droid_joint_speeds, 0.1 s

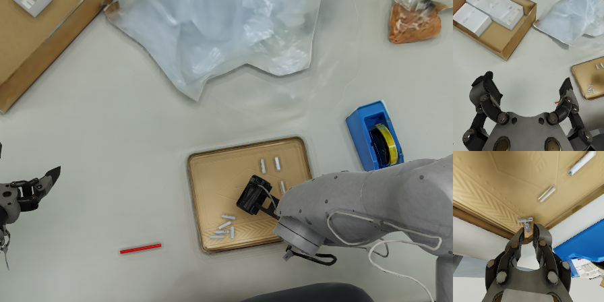R joints -140 92 114 -113 47 21 21, 329 -133 23, 14 -10 -98, 76 -62 17, 16. L joints 81 -52 -111 -125 37 -5 -75, 457 340 262, 78 -22 -59, -28 -96 -1, 121. Camera 192 43 1201, 24 -4 -97, -16 -99 0

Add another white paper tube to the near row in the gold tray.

[-0.06, 0.02, -0.01, 0.05, 0.00, 0.01, -0.02, 0.87, 0.00, 0.00, 0.00, 0.00, 0.00, 0.00, 0.00, 0.00]
